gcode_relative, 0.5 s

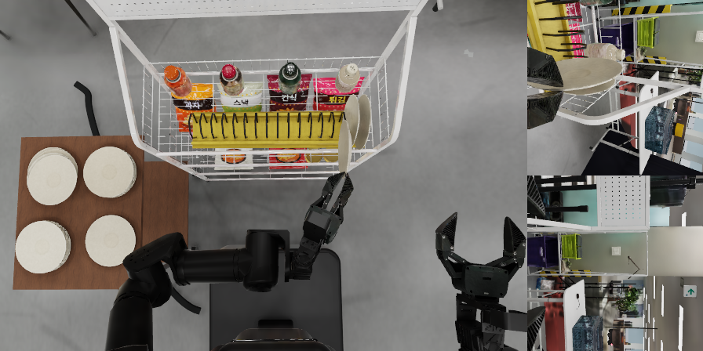R 319 -410 365, 100 -10 -1, -10 -100 0, 94. L 395 -177 189, 81 -46 -37, -42 -89 18, 3. Camera 313 -10 1097, 10 3 -99, -1 -100 -4

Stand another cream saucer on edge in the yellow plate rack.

T2 G91 G1 X49.5 Y0.9 Z-24.8 A0.2 B0.0 C0.2 S0.0
